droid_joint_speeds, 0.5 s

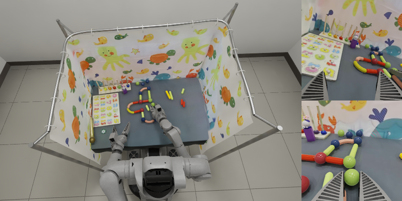R joints -78 -7 -24 -135 15 -64 -18, 556 -6 24, 82 27 -50, 31 -95 0, 33. L joints 141 -17 -8 -167 -16 32 -12, 354 246 95, 92 -3 -38, 10 -94 33, 119. Camera -89 28 1296, 48 -1 -88, -3 -100 -1

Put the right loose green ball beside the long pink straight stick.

[0.00, 0.01, 0.00, 0.00, 0.00, -0.01, -0.01, 0.57, 0.00, 0.00, 0.00, 0.00, 0.00, 0.00, 0.00, 0.01]
